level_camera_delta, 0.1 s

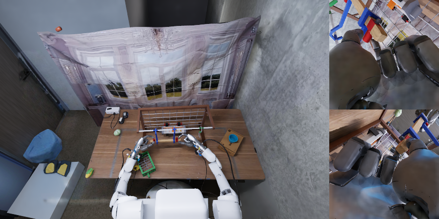R 87 1169 629, -96 28 -3, 4 1 -100, 16, tips -47 -154 228, -46 -179 230, -17 -147 130, 6 -146 128, 25 -145 122. L -118 1147 621, 95 20 23, -20 -15 97, 25, tips -78 148 218, -78 181 218, -37 148 124, -17 150 124, 3 154 118. Camera 1346, -2 77 63, 100 3 0

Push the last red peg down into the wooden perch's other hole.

R500500500499500499515t500500500i500500500r500500500 L501500499500500500502t500501500i500499500r500500500
